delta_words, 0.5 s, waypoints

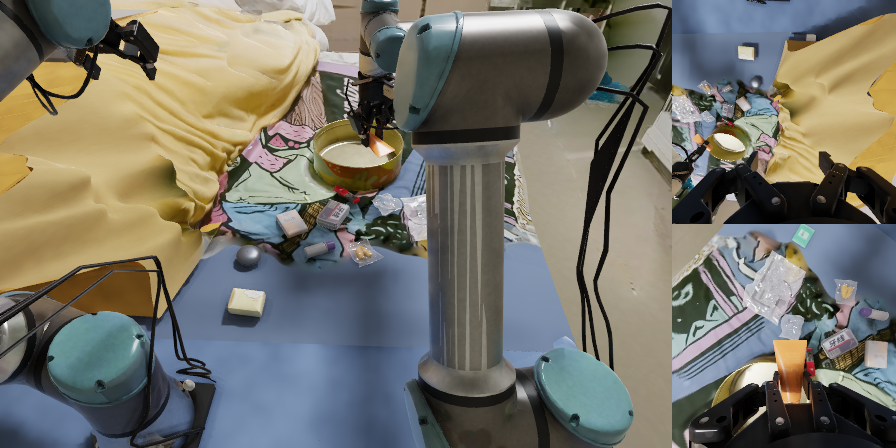R 87 585 939, 0 100 0, -82 0 -57, 37. L -338 312 692, 5 88 48, -100 2 7, 88. Camera 735, 0 68 73, 100 0 0

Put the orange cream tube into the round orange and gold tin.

R right 8 down 63 away 95 tipaway 0 close 37
